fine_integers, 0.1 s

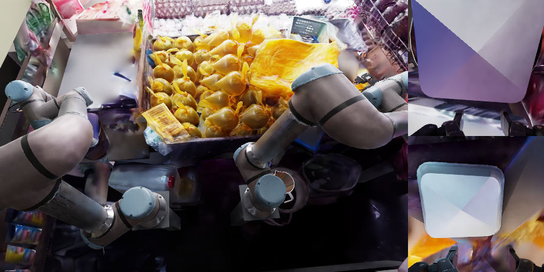R 421 -759 166, 42 1 -91, 9 99 5, 66. L 473 644 161, 36 8 -93, -22 98 0, 53. Camera -158 11 1025, 45 -3 -89, -8 -100 -1
42122,-75930,16568,1337,27087,455,6624,47317,64389,16057,-3077,27488,597,5277

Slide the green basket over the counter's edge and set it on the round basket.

48679,-80160,9611,1331,27088,456,6611,47497,64629,15854,-3067,27453,607,5260
